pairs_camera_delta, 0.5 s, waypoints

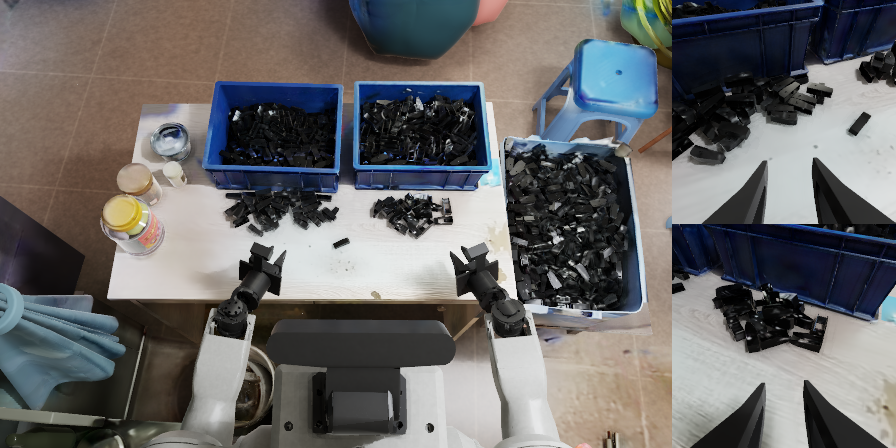R 288 69 1234, -32 -60 73, 93 -36 11, 27. L -138 67 1234, 37 -62 69, 92 36 -18, 30. Camera 1268, -2 -38 -92

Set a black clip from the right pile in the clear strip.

R: position x=+5 y=-49 z=+39 rotation rx=-2.3 ry=-11.7 rz=-32.8 grip=-1 | L: position x=+99 y=-27 z=+42 rotation rx=-2.1 ry=+10.2 rz=+32.8 grip=-1
